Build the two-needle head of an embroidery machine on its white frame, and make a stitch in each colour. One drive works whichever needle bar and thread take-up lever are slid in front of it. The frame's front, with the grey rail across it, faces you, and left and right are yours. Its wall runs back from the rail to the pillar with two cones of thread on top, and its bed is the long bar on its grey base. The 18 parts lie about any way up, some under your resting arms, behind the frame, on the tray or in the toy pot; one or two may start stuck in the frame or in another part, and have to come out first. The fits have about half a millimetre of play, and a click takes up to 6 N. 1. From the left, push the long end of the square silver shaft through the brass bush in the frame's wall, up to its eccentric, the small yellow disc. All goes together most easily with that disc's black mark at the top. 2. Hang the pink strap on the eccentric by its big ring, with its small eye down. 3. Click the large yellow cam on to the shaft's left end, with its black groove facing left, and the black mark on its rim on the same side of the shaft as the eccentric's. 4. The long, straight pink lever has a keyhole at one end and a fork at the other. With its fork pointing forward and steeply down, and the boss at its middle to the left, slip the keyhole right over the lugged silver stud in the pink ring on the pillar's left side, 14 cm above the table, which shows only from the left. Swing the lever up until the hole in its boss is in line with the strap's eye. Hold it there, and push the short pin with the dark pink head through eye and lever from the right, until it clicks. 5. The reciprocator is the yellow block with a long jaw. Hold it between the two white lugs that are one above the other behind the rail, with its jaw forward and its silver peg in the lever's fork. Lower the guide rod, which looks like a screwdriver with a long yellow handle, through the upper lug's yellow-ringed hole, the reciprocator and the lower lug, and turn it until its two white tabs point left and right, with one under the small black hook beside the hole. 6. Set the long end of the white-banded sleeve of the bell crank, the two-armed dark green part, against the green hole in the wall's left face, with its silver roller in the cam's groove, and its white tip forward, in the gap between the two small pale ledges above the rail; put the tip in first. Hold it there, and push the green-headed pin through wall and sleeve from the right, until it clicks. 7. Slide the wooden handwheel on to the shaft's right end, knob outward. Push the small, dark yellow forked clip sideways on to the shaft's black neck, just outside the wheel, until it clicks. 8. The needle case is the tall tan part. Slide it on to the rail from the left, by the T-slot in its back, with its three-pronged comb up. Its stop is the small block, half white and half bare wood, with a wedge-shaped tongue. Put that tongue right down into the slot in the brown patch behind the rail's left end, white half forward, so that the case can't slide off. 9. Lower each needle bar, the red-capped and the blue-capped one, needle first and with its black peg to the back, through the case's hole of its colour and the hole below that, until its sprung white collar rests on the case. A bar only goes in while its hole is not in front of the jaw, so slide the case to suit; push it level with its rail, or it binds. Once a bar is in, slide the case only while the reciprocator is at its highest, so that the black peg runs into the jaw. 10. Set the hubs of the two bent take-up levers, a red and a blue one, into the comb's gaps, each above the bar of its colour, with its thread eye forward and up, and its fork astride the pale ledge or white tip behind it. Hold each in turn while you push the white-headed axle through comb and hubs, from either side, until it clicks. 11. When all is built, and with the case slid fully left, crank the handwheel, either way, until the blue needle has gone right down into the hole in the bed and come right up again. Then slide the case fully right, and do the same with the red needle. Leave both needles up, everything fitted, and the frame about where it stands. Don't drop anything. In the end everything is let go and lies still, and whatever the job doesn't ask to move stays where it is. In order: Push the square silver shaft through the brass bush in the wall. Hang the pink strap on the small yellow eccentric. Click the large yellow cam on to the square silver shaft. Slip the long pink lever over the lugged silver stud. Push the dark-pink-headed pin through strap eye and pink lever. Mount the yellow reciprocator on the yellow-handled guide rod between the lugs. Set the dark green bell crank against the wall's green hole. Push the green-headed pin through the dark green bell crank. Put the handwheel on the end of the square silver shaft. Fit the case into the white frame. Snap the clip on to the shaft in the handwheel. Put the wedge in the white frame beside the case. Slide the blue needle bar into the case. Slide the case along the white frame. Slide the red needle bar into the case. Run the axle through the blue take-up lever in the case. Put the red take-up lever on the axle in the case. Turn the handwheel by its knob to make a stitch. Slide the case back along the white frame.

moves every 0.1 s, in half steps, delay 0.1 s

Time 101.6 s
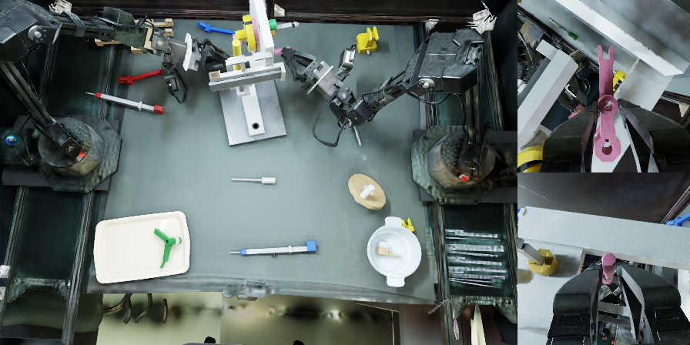C574 R513700381428476566491596525012 L483712380590541490481560578019

L499506498
L499508498
L499506498
L499506498
L498504496
L499504498
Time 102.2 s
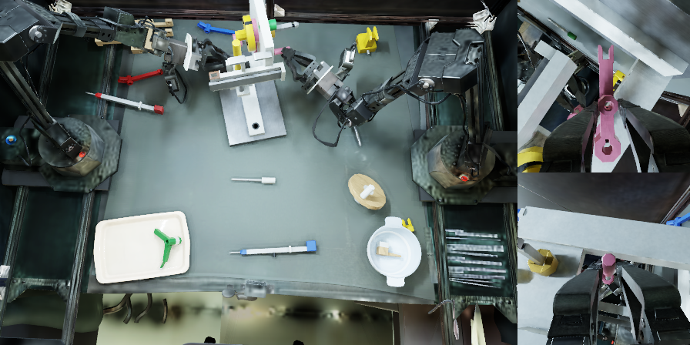C574 R513700381428476566491596525012 L483713380590542490481561577019

L498502496
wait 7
L503500501
L504500503
L506498503
L506500503
L509500504
L512498505
L514498506
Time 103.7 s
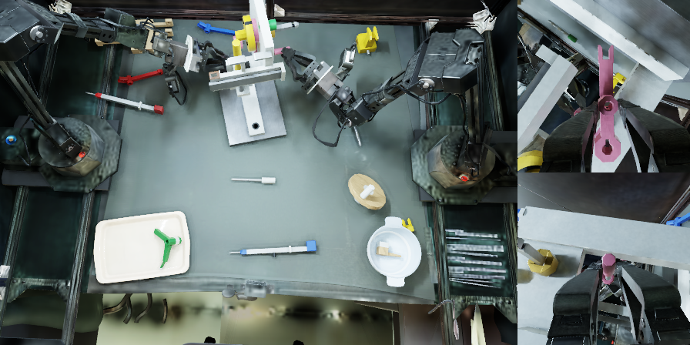C574 R513700381428476566491596525012 L484713379590542490480561577019

L516498505
L514498504
L510498502
L508498502
